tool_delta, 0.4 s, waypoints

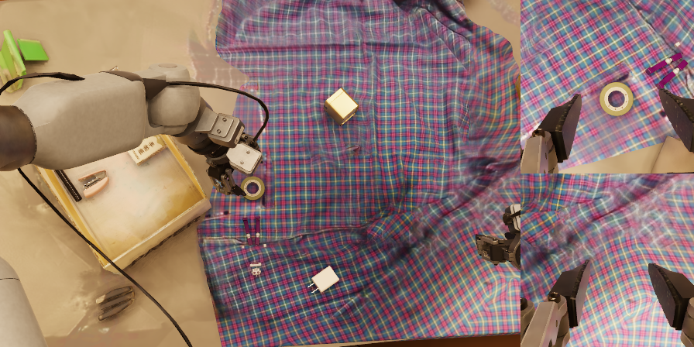R 402 1087 140, -3 95 30, 100 0 9, 52. L -18 1131 257, 38 91 -18, -44 1 -90, 64. Camera 1238, 0 97 23, 100 0 0

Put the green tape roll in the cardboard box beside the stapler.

R500500500500500500501 L462500582497503505500
